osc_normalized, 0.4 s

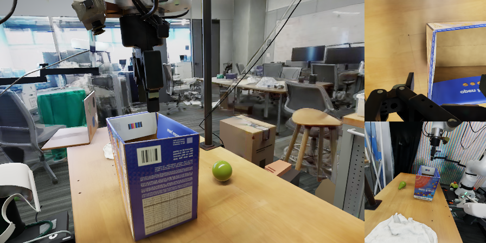R 429 15 297, -1 1 -100, 7 100 1, 88. Camera 329 -391 393, 37 88 -30, 91 -41 -5

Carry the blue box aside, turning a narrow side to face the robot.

[0.004, 0.000, 0.003, 0.000, 0.000, 0.000, -1.00]
